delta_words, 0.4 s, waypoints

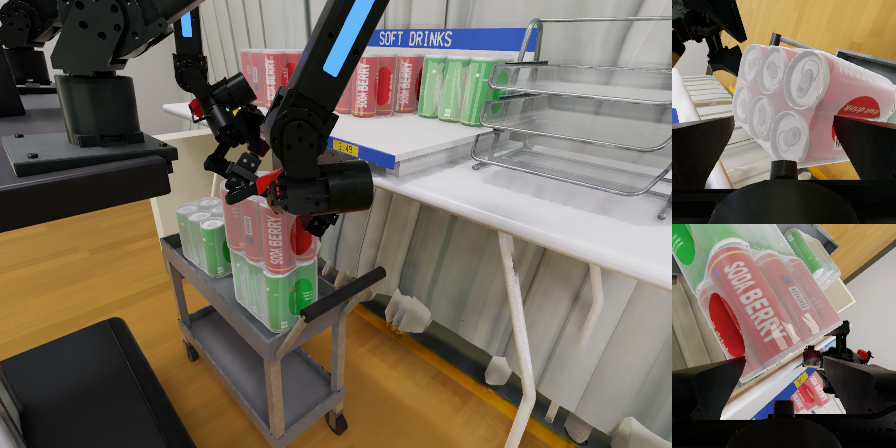R -91 235 557, -27 42 87, -86 -51 -2, 86. L -172 219 685, 50 53 -68, -59 79 18, 86. Camera 205, 1 45 89, 100 -2 0

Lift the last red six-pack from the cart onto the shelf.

R left 14 up 10 away 5 tipaway 3 ccw 3 tipleft 4 L right 2 up 14 near 15 tipnear 5 cw 1 tipright 1
